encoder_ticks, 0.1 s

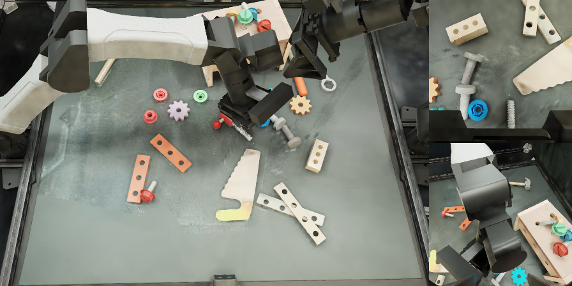R joints 1 74 76 -43 0 0, 74 -128 239, 17 73 -66, 98 -22 1, 74. L joints -6 139 124 -56 22 54, 53 -55 40, -32 -36 -88, -67 74 -5, 36. Camera -319 30 758, 40 -2 -92, -1 -100 2
2057,2895,2918,1558,2052,2048,74,1982,3625,3454,1410,2296,2658,36

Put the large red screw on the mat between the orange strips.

2057,2895,2918,1558,2052,2048,74,1976,3644,3439,1411,2311,2642,36
